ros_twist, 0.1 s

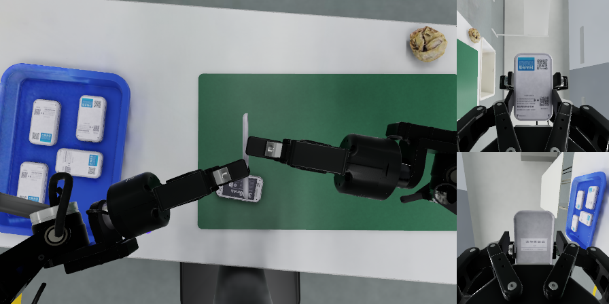R 320 7 317, 14 99 -7, 1 -7 -100, 73. L 292 17 313, 38 -92 7, 0 7 100, 59. Camera 307 31 695, 1 1 -100, 4 -100 -1

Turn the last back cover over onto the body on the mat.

right_twist: {linear: {x: 0.000, y: 0.000, z: 0.000}, angular: {x: 0.00, y: 0.00, z: 0.00}}
right_gripper: {position: 0.075}
left_twist: {linear: {x: -0.001, y: 0.002, z: -0.011}, angular: {x: 0.03, y: 0.01, z: 0.00}}
left_gripper: {position: 0.053}
